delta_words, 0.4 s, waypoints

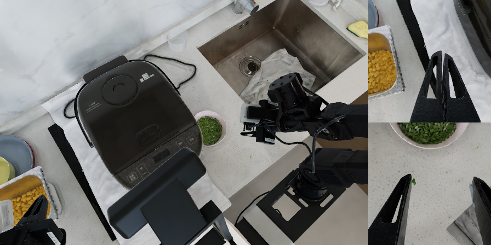R 170 641 224, -51 83 22, 13 -18 98, 51. L -273 488 11, -15 61 78, 98 -2 20, 0. Camera 774, 0 94 33, 100 0 0

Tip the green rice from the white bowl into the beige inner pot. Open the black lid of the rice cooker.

R left 20 down 25 near 9 tipaway 1 ccw 24 tipright 4 close 1 L right 94 up 6 away 64 cw 15
